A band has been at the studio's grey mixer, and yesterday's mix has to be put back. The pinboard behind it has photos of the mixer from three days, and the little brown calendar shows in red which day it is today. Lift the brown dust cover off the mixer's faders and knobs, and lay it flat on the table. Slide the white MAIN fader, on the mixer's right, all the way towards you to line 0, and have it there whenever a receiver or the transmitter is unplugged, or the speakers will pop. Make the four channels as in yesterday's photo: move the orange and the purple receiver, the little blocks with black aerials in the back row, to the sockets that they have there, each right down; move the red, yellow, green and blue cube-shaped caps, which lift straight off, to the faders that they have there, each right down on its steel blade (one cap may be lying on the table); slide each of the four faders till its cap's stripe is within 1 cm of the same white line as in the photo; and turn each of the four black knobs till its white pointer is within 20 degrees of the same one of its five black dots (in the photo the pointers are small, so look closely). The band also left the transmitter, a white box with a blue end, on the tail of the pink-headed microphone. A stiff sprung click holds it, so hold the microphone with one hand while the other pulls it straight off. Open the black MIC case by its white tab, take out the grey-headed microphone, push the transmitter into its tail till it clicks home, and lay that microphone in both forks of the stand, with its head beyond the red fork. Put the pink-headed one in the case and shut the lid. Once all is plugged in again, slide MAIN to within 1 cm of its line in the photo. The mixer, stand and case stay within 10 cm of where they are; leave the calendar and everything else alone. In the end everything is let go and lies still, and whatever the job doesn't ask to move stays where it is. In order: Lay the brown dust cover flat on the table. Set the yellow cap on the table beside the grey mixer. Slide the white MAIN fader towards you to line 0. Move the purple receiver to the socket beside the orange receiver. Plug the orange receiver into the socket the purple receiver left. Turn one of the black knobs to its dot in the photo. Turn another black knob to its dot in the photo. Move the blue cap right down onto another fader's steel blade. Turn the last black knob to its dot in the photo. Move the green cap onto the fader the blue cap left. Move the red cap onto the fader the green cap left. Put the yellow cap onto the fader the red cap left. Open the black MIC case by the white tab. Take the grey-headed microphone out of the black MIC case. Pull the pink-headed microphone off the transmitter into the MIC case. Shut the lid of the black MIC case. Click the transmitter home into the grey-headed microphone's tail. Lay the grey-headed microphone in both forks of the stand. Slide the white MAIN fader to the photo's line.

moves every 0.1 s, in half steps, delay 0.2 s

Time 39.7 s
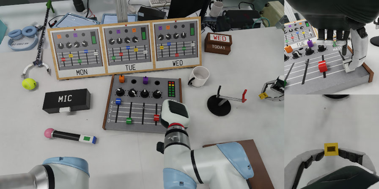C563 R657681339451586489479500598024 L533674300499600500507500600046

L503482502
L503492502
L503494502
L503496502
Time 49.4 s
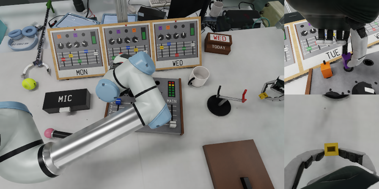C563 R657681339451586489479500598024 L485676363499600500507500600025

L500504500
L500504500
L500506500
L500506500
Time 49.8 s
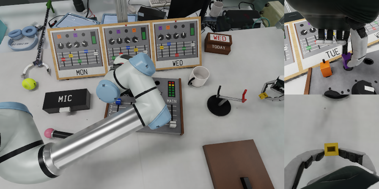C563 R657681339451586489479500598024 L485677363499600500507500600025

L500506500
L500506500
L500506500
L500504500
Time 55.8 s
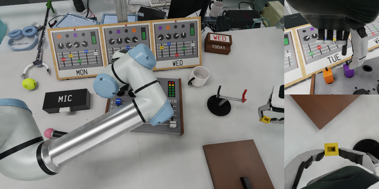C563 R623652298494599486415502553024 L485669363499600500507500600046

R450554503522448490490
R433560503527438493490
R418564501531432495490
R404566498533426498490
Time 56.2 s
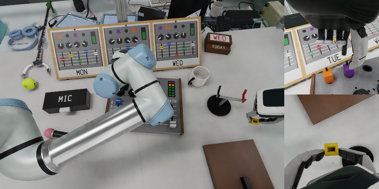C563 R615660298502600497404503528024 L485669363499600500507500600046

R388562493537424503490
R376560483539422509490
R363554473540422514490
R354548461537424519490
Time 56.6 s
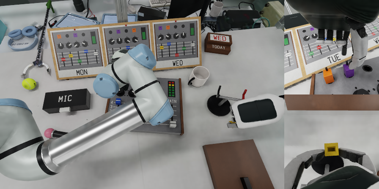C563 R598672297498598520401502483024 L485669363499600500507500600046

R348538451537426524490
R348530439534430529490
R352520428533434531490
R362514422529440533490
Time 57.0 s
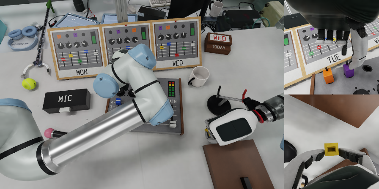C563 R572680290473589536420500440024 L485669363499600500507500600046

R375504420525448533490
R394500424520456530490
R414496434515464525490
R436496447511474520490
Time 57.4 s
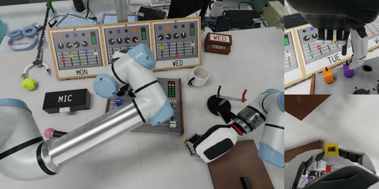C563 R548682277443574535447499415024 L485669363499600500507500600046

R462498466506484513490
R484498484503494506490
R495500497
hold
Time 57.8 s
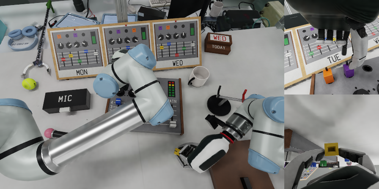C563 R537681268430564530460500408024 L485669363499600500507500600046

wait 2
R500512500
R500524500
R500526500
R498524499
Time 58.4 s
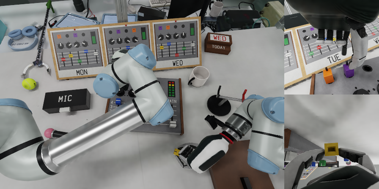C563 R537682268430564531460500408024 L485669363499600500507500600046

R498524499
R500528500
R500524500
R499518502
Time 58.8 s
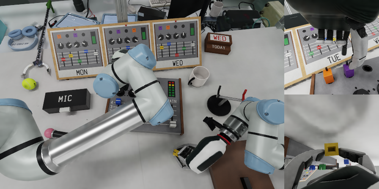C563 R537687268430564531460500408024 L485669363499600500507500600046

R497514501
R499508502
hold
R500500500500500500524
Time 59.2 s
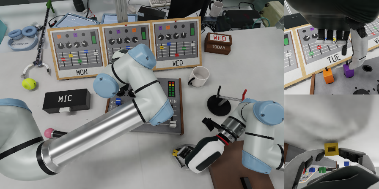C563 R537690268430564531460500408024 L485669363499600500507500600046

R500500500498500499524
R500500500498500499515
R500500500500500500506
R502500501502500501505
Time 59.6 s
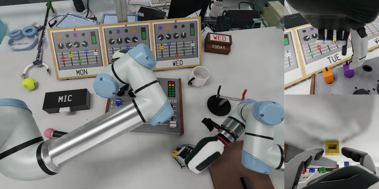C563 R537690268430564530460500408036 L485669363499600500507500600046

hold
hold
R498488499
R498476499
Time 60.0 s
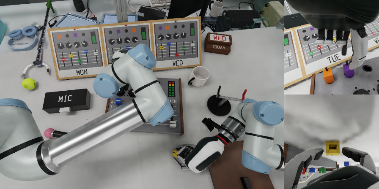C563 R537690268429564531460500408037 L485669363499600500507500600046

R500474500
R502474501500500500512
R503472502500500500512
R502474501500500500508
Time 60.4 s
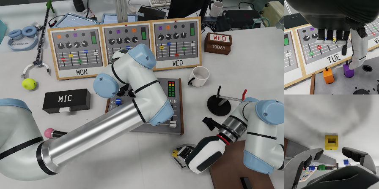C563 R536687268429564530461500408039 L485669363499600500507500600046

R502474501501500498505
R501474503501500498505
R501474503
R501486503
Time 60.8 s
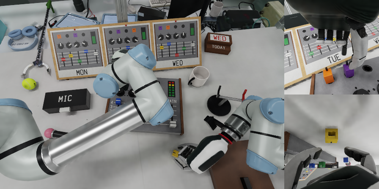C563 R537682268430564530461500408045 L485669363499600500507500600046

R502496501
hold
hold
R504498505498502499500
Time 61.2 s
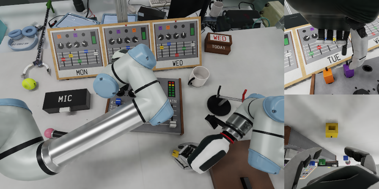C563 R537680268430564530461500408045 L485669363499600500507500600046

R516496509493508492500
R530492515487516483500
R547486523481524473500
R564482526475532467500
R576474524469538461500
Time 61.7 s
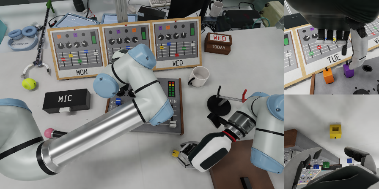C563 R540679270436571531455498411045 L485669363499600500507500600046

R585466517466544459500
R586456511462546457500
R587450502462548462500
R582446494461548464500
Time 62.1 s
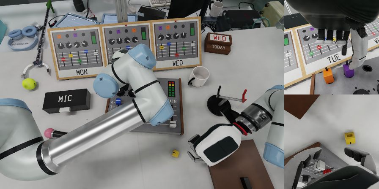C563 R554674273463589528434496425045 L485669363499600500507500600046

R574446488463546469500
R562446485467542474500
R549452482473536479500
R536462486480528483500
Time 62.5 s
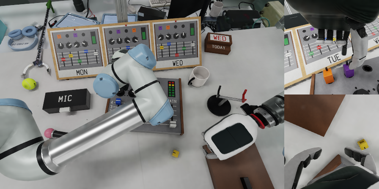C563 R568664272490599512415497448045 L485669363499600500507500600046

R521476491485518489500
R509490496493508496500
hold
hold
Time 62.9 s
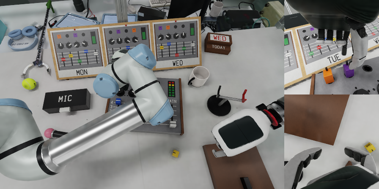C563 R575658270500600500407500462045 L485669363499600500507500600047

hold
hold
L467502502
L404502507
L374502506
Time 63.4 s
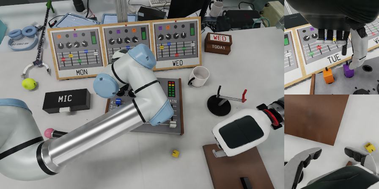C563 R575658270500600500407500463045 L484669363499600500507500600047

L412502504
L470504499
hold
hold
